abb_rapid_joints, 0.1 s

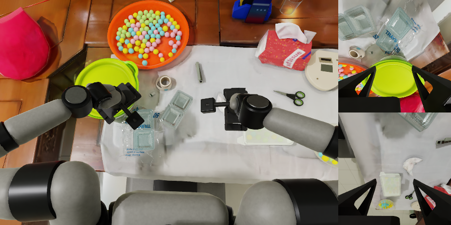R joints -55 74 -75 -141 -6 57 -57, 304 -183 165, 0 0 -100, 100 1 0, 89. L joints -44 83 -61 -141 -30 5 -70, 314 183 172, 3 0 -100, -70 71 -2, 89. Camera 86 -13 907, 28 5 -96, 4 -100 -4
T_ROB_R: MoveAbsJ [-55.2,74.0,-75.4,-141.3,-6.1,57.2,-57.1], vmax, fine, tool0;
T_ROB_R: g_MoveTo 89.4;
T_ROB_L: MoveAbsJ [-43.5,83.3,-60.6,-141.4,-29.6,4.8,-70.0], vmax, fine, tool0;
T_ROB_L: g_MoveTo 89.3;

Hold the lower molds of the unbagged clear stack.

T_ROB_R: MoveAbsJ [-54.4,71.5,-74.6,-140.9,-5.1,60.8,-56.4], vmax, fine, tool0;
T_ROB_R: g_MoveTo 57.6;
T_ROB_L: MoveAbsJ [-43.3,83.7,-61.0,-141.9,-31.5,3.4,-69.1], vmax, fine, tool0;
